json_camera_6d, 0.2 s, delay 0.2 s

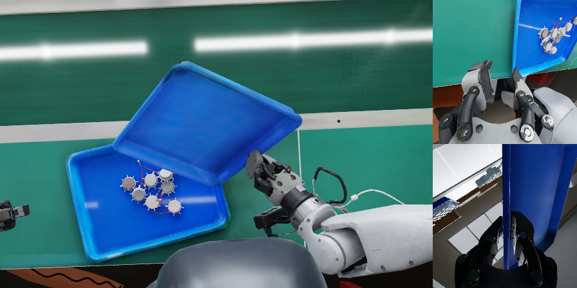R 75 26 1099, -61 -65 45, -75 28 -60, 11. L -417 143 1146, 40 -9 91, 87 -30 -40, 28. Camera 1294, 0 -18 -98
{"right": {"position": [0.075, 0.026, 1.099], "rotation": [-0.269, 0.704, 0.657, -0.746, 0.279, -0.604], "gripper": 0.011}, "left": {"position": [-0.417, 0.143, 1.146], "rotation": [-0.305, -0.951, 0.044, 0.865, -0.296, -0.405], "gripper": 0.028}}

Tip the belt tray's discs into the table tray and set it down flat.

{"right": {"position": [0.117, 0.056, 1.117], "rotation": [-0.485, 0.754, 0.443, -0.688, -0.016, -0.725], "gripper": 0.000}, "left": {"position": [-0.416, 0.143, 1.146], "rotation": [-0.305, -0.951, 0.043, 0.865, -0.295, -0.405], "gripper": 0.028}}
